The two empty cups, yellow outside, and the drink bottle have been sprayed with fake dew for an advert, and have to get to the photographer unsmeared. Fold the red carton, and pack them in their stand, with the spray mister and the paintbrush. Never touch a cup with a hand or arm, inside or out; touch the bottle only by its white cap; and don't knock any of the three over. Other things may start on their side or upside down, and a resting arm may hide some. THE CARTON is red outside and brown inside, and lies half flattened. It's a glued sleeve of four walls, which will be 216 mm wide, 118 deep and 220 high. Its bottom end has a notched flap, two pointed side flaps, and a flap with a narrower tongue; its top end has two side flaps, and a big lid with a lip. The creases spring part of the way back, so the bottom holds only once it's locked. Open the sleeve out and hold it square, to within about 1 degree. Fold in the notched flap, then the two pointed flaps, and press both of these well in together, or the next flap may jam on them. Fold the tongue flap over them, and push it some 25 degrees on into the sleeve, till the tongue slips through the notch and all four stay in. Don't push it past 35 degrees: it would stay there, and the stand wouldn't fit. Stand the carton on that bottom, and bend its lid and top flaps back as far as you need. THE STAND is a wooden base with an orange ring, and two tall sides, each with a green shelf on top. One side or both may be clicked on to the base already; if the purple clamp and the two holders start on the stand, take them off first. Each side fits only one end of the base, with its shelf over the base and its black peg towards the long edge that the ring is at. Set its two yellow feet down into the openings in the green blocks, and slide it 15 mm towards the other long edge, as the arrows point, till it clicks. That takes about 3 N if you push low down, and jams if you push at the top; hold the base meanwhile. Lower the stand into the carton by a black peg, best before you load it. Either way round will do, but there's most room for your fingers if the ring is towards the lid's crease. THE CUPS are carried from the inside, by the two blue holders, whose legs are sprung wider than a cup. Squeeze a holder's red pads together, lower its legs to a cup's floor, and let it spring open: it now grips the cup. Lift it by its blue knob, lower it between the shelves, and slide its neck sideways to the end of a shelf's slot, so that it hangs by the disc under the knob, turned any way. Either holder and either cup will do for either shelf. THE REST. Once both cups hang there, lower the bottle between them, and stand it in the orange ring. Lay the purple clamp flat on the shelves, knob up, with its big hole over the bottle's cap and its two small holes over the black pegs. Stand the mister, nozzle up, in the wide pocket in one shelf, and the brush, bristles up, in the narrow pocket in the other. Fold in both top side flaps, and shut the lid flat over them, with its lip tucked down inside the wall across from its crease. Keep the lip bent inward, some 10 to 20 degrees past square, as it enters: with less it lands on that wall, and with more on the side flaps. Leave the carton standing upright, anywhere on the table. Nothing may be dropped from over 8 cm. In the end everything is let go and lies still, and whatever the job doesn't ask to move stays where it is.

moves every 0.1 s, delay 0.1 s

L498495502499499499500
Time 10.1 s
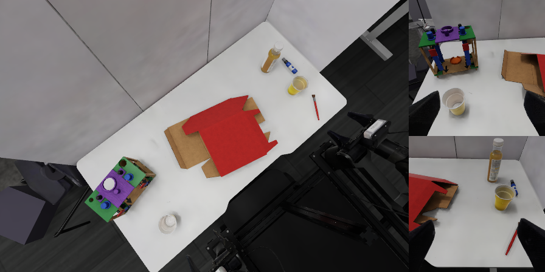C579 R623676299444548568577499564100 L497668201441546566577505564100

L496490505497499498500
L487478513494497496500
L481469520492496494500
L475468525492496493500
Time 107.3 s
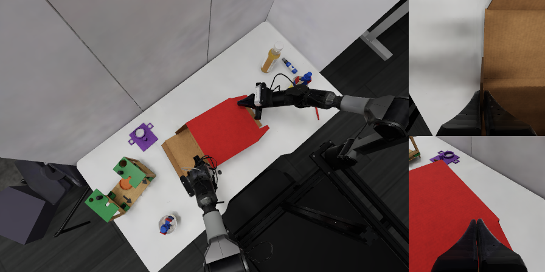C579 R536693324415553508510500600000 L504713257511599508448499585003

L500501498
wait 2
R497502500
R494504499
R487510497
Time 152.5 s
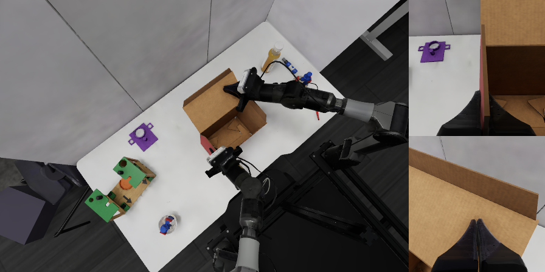C579 R519665327419550531537501593000 L508682277453564561579500561002

hold
R505497496499500496500 L500499500500500500514
R510493493497500493500 L500499500500500500510
R516489488496500490500 L500496500500500500534
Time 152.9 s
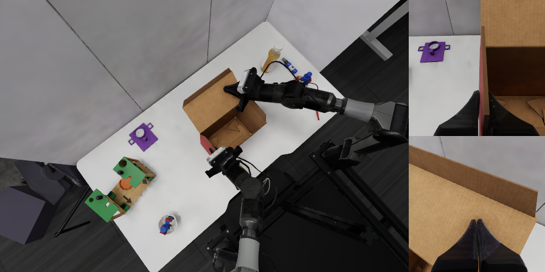C579 R520665327420552531537501593000 L508681277453564561579499561006

R520484484495500489500 L500497499498500501528
R523484479494500488500 L498489498499500503515
R524486475494500487500 L495482497500499504500
R525493473494501486500 L491479496503498507500
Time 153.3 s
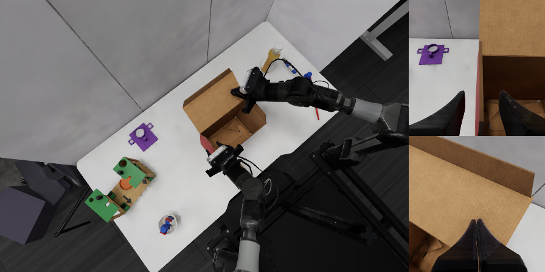C579 R527665323431567527538501593000 L508677278453562563578496562040

R526498472494501486500 L488478496506497509500
R525502474494502487500 L489484496506497510500
R523503476495502489500 L490489497505497509500
R520502480496502491500 L493498496501498506500
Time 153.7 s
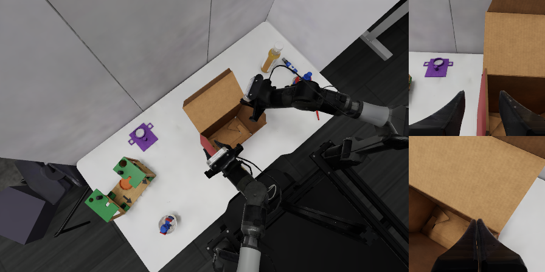C579 R534666316444579523539501592000 L506669277449554567577495563040

R518502483497501493500 L495503496498499504500
R514501487498501495500 L497505496497499503500
R511500489499500497500 L497506496497500503500
R510499494 L494506495497500503500
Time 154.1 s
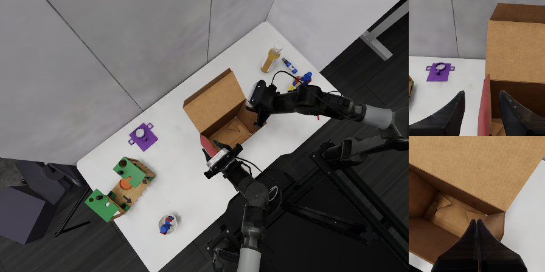C579 R540669311453586521542501591000 L505667277446550568576495564040

R510497498 L492506493496500503500
R513496504 L486505491497500503500
R517495508 L481504488497500503500
R520497512 L479508487497501502500
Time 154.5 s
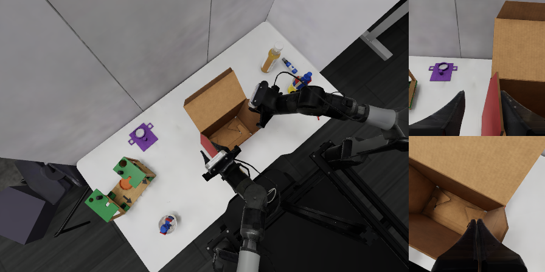C579 R543669311454586521542501591000 L503667275445550567576496565040

R521499512 L478511487498501502500
R520502511 L480516488498500503500
R516503509 L483518489497500503500
R511502507 L487517492497500502500
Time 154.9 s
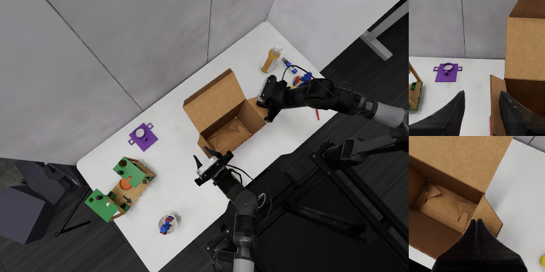C579 R550670316456587520543501590000 L497669272446549568577496564040

R507502505 L490515493497500501500
R506502503 L492512495
R506503503 L494511495
R505504503 L494511496497499501500
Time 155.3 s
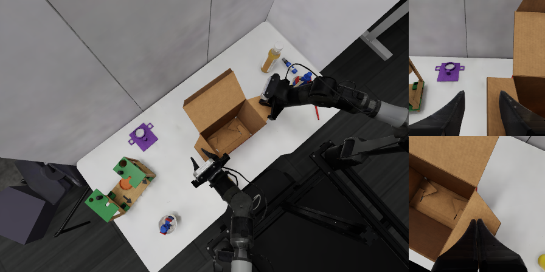C579 R553672318455587520542501591000 L495671271446549568577496564040

R504503503 L495511496497499501500
R504503502 L495510496497499501500
R505503502 L495510496497499501500
R503502501 L496510496497499501500
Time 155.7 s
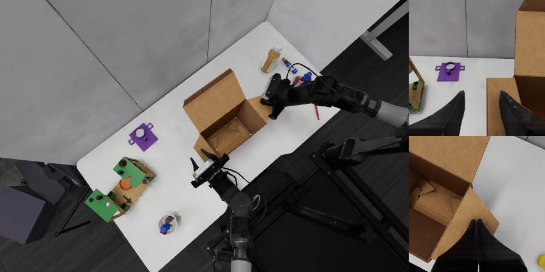C579 R554674319455587520542501591000 L494672270446549568577496564040

L496509496497500501500
R501498499 L496509497496500501500
R501498499 L497507498497500501500
R500498499 L498505498
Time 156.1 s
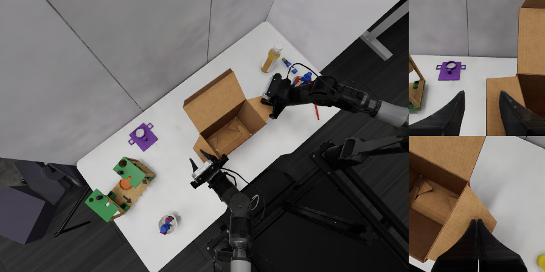C579 R555675319455587520542501591000 L494673270445549568577496564040

R500498499 L499504499
R500498498 L500503500
R499499499 L500502500
L500502500
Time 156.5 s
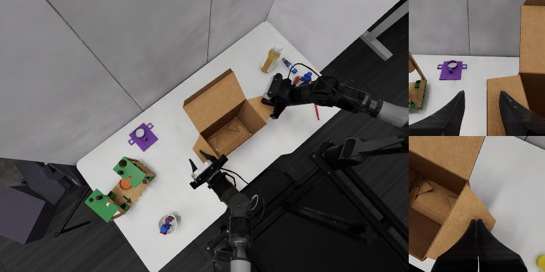C579 R555675319454586520542501591000 L493674269445550567577497564040

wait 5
R500495499 L502496499
R501490498501500499500 L503491498
R503480498 L503480495
R505471497 L504469494500499500500
